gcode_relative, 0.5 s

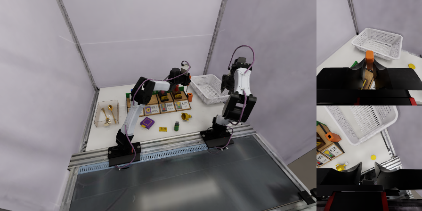R 179 -416 228, 50 -26 -82, -46 -89 0, 44. L 391 -233 214, 46 -88 -8, -88 -47 2, 20. Camera -432 176 756, 72 -14 -68, -19 -98 0

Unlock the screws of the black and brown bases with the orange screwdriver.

T1 G91 G1 X0.0 Y0.0 Z0.0 A0.0 B0.0 C0.0 S44.2
T2 G91 G1 X4.2 Y-13.2 Z-21.0 A-0.7 B0.1 C-3.2 S0.0
